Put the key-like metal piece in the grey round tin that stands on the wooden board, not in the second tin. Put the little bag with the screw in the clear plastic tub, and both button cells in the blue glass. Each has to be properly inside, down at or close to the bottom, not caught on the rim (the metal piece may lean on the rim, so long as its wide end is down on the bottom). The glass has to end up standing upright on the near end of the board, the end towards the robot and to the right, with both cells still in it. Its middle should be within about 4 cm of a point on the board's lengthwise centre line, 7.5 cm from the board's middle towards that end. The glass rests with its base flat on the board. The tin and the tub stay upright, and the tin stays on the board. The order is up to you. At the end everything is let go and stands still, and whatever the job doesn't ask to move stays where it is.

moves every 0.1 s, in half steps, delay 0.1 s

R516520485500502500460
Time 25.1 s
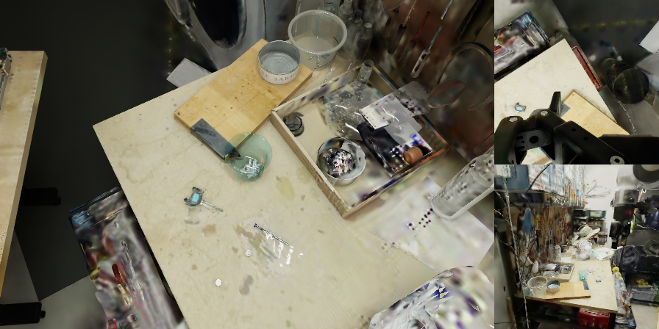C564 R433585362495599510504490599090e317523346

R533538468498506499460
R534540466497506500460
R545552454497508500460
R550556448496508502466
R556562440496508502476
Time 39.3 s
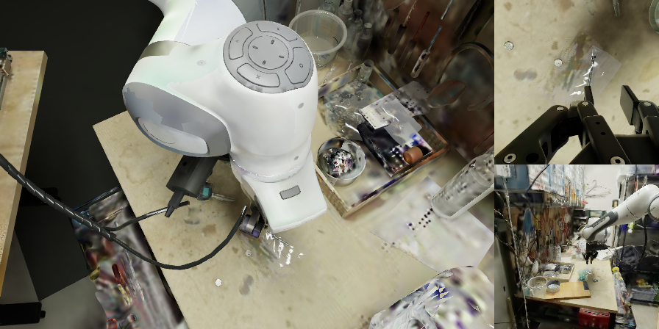C564 R508652303505600500544498590034e398540337

R521564484499516507500
R519546487499514504500
R516534487500512503500
R516526487499510502500
R515518489500508500500
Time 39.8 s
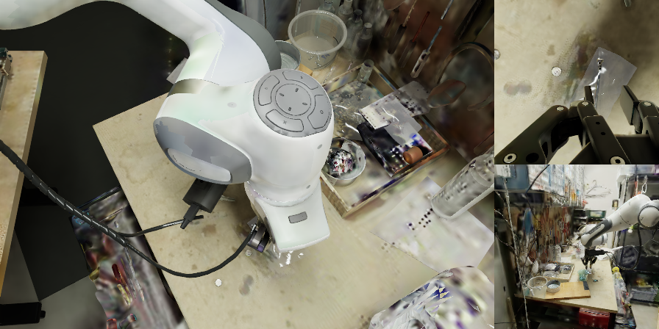C564 R509664302501600501549499587034e405548336

R513516488498506499500
R512514489
R512512489
R513512488
R513512488
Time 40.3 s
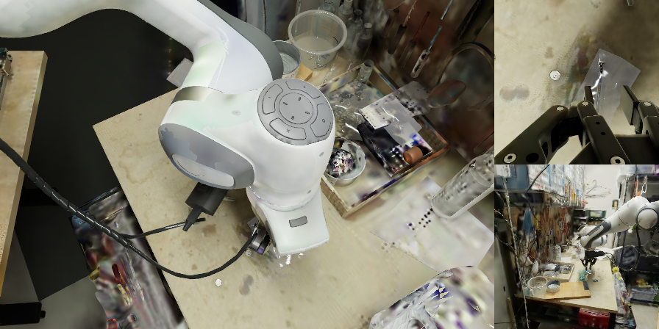C564 R509666302500600501550499587034e406549336

R515512489
R515510489
R515510489
R515510489
R515510489
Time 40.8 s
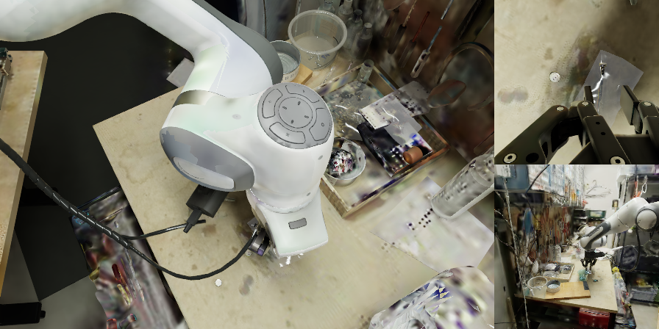C564 R509668302500600501550499587034e407550336

R515508489
R515506489
R515504489
R513502490
R511502491
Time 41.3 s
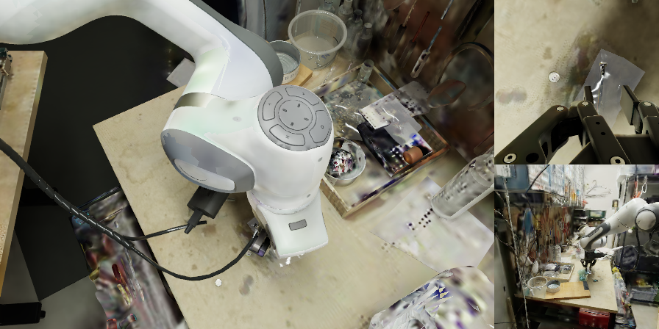C564 R510668301501600500550499586034e407550336

R506502492
R504502495
hold
hold
hold
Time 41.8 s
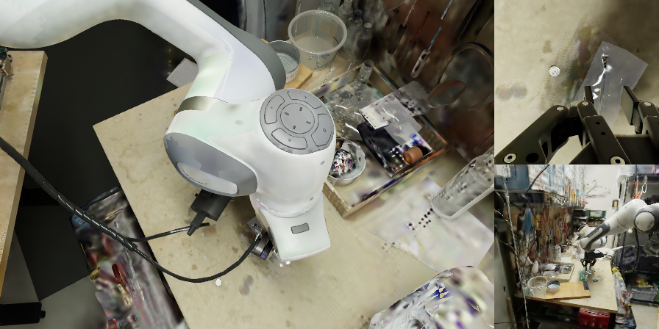C564 R511669300501600500552499586034e408551335

hold
R499500502
R499504502
R499506502
R499508502
R500508500
R500506500
R500504500500500500466
R500504500500500500466
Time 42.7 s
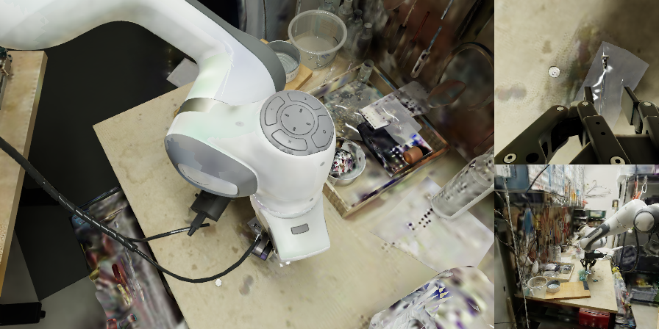C564 R511669300501600500552499585032e408551335

R499504502500500500470
R499506502502500501481
R497506503502500501492
R497506503
R497506503
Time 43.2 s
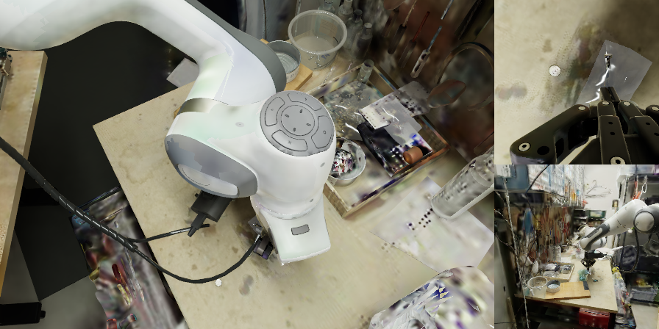C564 R511669300502600500552499585003e408551335

R497506503
R497506503
R497506503
R497476503501486498497
R497446503502474494497
R498414506503460490497
R496382507503452487497
R495372522505448485497
R486376538506446487497
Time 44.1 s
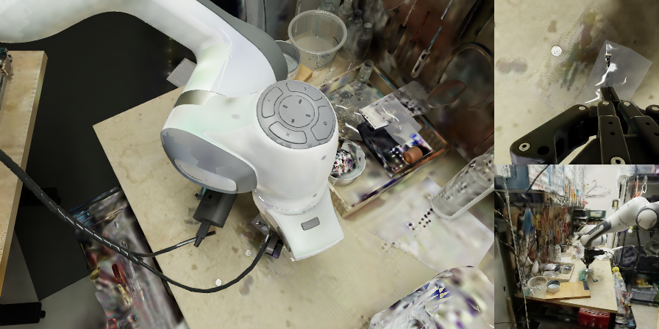C564 R514662300506600501537497593003e406549335

R481398563506444490497
R478418578506442490497
R480442591505444488497
R482458598503448490497
R482468579502458491497
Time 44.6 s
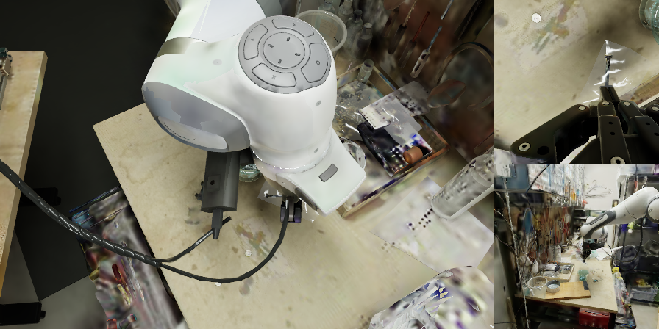C564 R517647313513599509502491600003e399542336

R488472579501460490497
R491474582500458487497
R491474572500462487497
R491474579500462487497
R491472582500460487497
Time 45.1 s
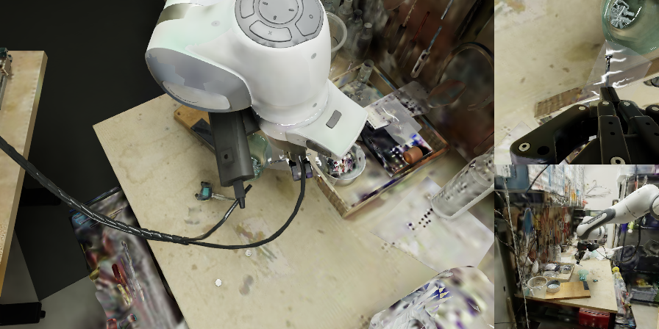C564 R518647327516598514481489598003e398540338

R490472573499462489497
R492472577500460487497
R492472583500458487497
R491474572499464489497
R492474577499462489497
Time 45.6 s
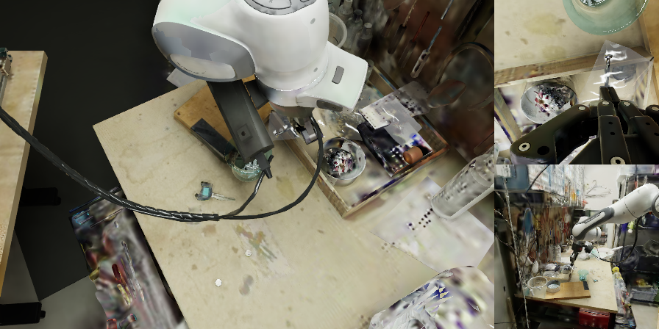C564 R521645344518596520457489590003e398540339

R496476581499460486497
R496476575499462486497
R499478581499462486497
R502480584499460486497
R505484578499462489497
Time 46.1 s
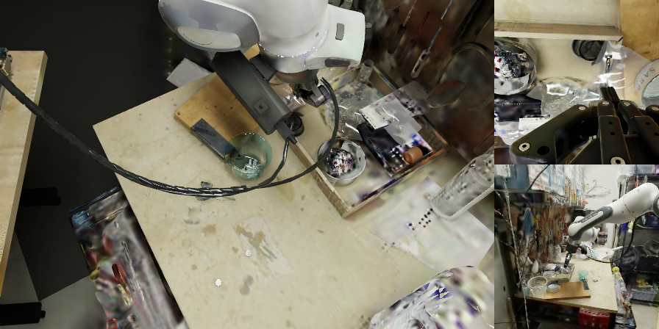C564 R522644357518595525440490580003e398540341

R511486583500460487497
R518486587500458487497
R522486576500462487497
R528488582500460487497
R531488584502456486497
